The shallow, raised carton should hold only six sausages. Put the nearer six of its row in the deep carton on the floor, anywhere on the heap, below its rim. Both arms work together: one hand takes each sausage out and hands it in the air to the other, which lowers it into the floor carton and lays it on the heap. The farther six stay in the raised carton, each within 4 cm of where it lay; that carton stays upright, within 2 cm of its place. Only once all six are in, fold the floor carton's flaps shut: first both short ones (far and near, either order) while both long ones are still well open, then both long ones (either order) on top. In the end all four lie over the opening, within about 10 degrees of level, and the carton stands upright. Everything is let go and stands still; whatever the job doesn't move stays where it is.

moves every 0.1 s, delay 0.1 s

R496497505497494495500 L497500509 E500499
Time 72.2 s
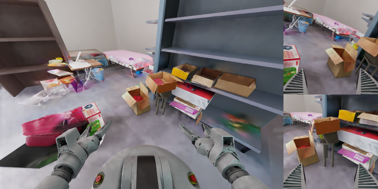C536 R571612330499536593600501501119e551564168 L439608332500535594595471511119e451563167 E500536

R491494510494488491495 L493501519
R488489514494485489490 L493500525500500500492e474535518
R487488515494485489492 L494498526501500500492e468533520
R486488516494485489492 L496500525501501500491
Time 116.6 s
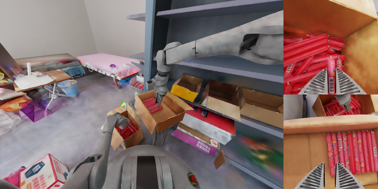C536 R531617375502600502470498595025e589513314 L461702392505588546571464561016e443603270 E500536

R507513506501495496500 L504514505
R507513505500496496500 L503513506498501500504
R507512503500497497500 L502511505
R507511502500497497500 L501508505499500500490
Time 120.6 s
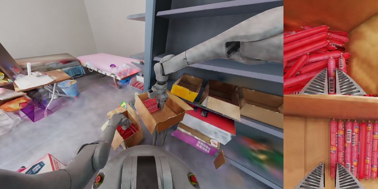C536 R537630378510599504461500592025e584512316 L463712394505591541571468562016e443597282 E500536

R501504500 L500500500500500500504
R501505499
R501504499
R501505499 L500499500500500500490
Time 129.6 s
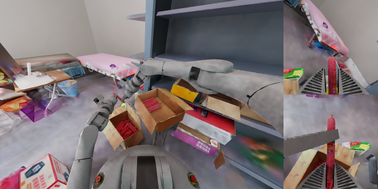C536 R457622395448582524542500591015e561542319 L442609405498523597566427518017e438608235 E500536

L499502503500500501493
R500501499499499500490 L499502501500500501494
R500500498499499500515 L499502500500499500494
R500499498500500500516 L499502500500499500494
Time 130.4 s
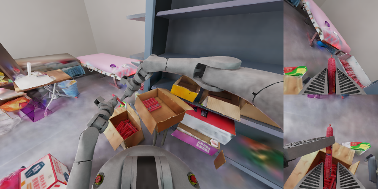C536 R461615392447582523541501591029e567538319 L442616400498527596567428521016e438608232 E500536

R532478493500496496500 L502533485489501501490
R533480493500496495500e519486499 L505532488488502501490
R536486494501494492500e516485499 L505532489487501501490e505501506
R538492492500491491500 L506532490487501500490e507502509
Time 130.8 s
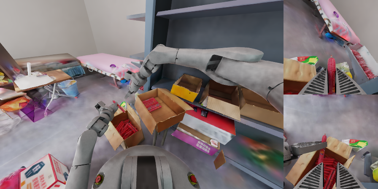C536 R472607388451585520534498594029e574532319 L442630395498543590568434533016e438608231 E500536

R534495494500492492500 L507527491489501500490
R532492496501492492500 L506529491489502500490
R534494494501491491500 L506533490487502500504
R530493496501492492500 L505530491488501500500
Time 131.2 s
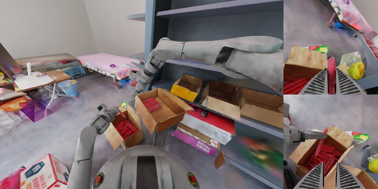C536 R486606384460591513522495598029e579525318 L444644390499558582569441543016e440609235 E500536

R530493496501492492500 L507529492489501500500
R533493495501491492500 L507533491488501500490
R531493495500491492500 L507531491488502500490
R530493496500492492500e508489496 L507530494489502500504
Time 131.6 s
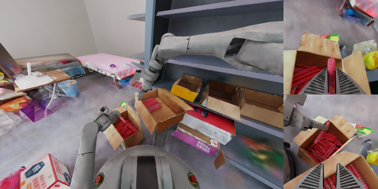C536 R498605381469595509509494599029e583518317 L445657387499571571570450551016e442609241 E500536

R530493495501491492500e509490496 L508533495489501501500e512500519
R530495493500492492500 L509534495489501501500e514499520
R531498495500492492496 L511534497490501500490
R531498497501491492500 L509535500491501500490
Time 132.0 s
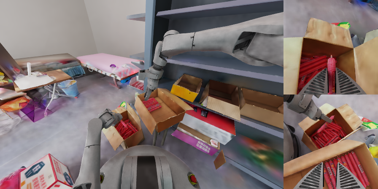C536 R510604378479598506496493600029e586514315 L448671384499580560571458557016e445608249 E500536

R530499496501491492500 L508535500491501500504
R527505498500491492500 L509533502492501500500
R526511501500491491500 L509533505493500501500
R524514502500491492500 L509532507494500501490e506495522
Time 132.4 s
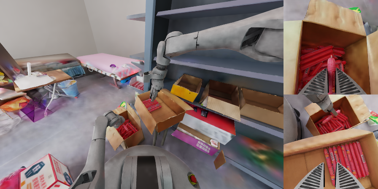C536 R521607377490599504483494598025e588511314 L451686384499587549572466561016e445607257 E500536

R521520505500491492500 L509532508495500500490
R520526507500492491500 L513532508495500499504
R517527506500492492500 L510530508495500500500
R511518503500495495500 L506517507
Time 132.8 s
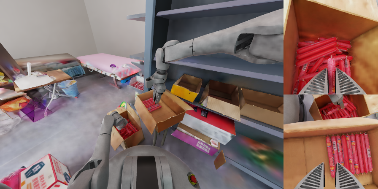C536 R528614379499600504472496596025e587513315 L455698386499590543572471563016e446605264 E500536

R510515503500496496500e493498502 L504513506498500501490
R511516505500496495500e491497502 L503515505498500501490
R507511507500496496500 L503514505498500500504
R506509506500497497500 L502511505
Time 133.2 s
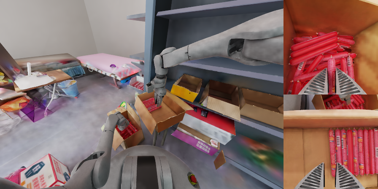C536 R531621381505600503465498594025e584514316 L457706387499592539572474564016e446602271 E500536

R508510503500497497500 L502509505499500500500
R507509502500498497500 L501507503499500501490
R506507502 L501505504
R506506502500499498500e495495501 L501504503499500500504
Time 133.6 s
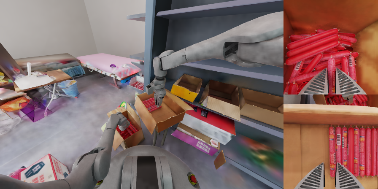C536 R533624381507600503462500593025e582514316 L458709388499593538573475564016e445600275 E500536

R506505503e494493500 L501504503
R503501505501498498500 L500503503
R503502505 L500504503500500500490
R504502503 L499503502
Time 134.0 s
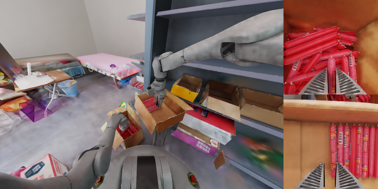C536 R534626381509600503461500592025e581514317 L459711388500593536573475564016e445599277 E500536

R504502503 L499501503500500501504
R504501502 L499500502
R504501502 L500499502
R504500502 L500499501500500500490
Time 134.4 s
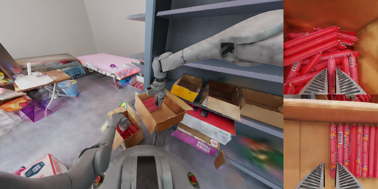C536 R534627381509600503461500592025e581514317 L458712388499593536573476564016e445599278 E500536

R504500502
R502500502 L500500501500500500504
hold
hold
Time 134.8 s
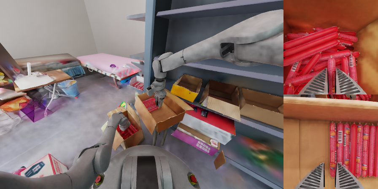C536 R535627382509599504461500592025e581514317 L458711389499593536573476564016e445599279 E500536

L499500500500500500490
L499500500
R501502500 L500500500500500500504
R502504500500499499500
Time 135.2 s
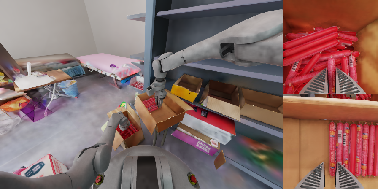C536 R535627382510599504461500592025e581514317 L458711389499593536573476564016e445599279 E500536

R502506500
R501506501 L500500500500500500490
R501505501
R500503501 L500500500500500500504
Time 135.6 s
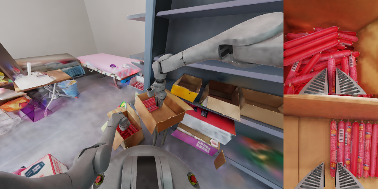C536 R536629382510599504460501592025e580514317 L458711389499593536573476564016e445599279 E500536

R500503501e496495500
R500504501e496495500
R500500500 L500500500500500500490
R500500500
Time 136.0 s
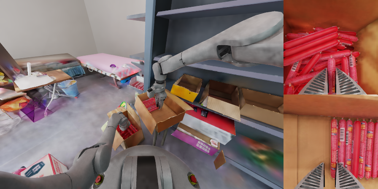C536 R537630382511599504460501591025e580514317 L458711389499593536573476564016e445599279 E500536

L500500500500500500504
hold
hold
R500501498 L500499500500500500514
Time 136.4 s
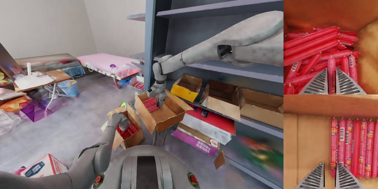C536 R537630382511599504460501591025e580514317 L458711389499593536573476564016e445599278 E500536

R501501496 L500497499500500500514
R503501493 L497484495503500500511
R504500491 L497472490506500499500
R504500492 L499479488504500499500
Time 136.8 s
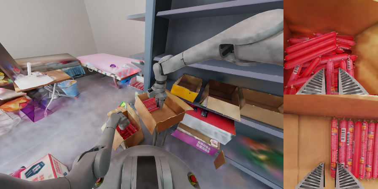C536 R537630381510599505459500591025e581513316 L457706390498592540573474563028e445601274 E500536

R502500497 L498480486504500499500
R500500502 L498472488506500499500
R499500504 L498478488504500499500
R499505501 L498478487504500499500
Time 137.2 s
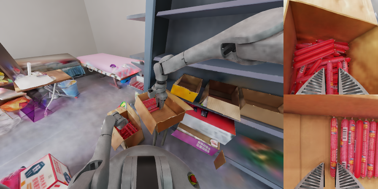C536 R537630381510599504460500592025e582513316 L454694386498588547572468561028e447606260 E500536

R501509499 L497471489506500499500
R501508500 L498478489505500499500
R502506499 L498478490505500499500
R501502501 L496471491507500498500
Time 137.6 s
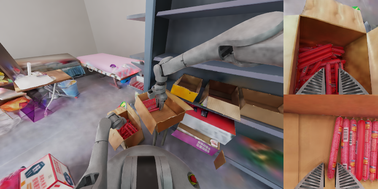C536 R537633381510599504460501592025e581514317 L453682384499584555572462559028e447608251 E500536

L497477492506500499500
L497477494506500499500
L497470496509500499500
Re497496500 L497475497508500499500
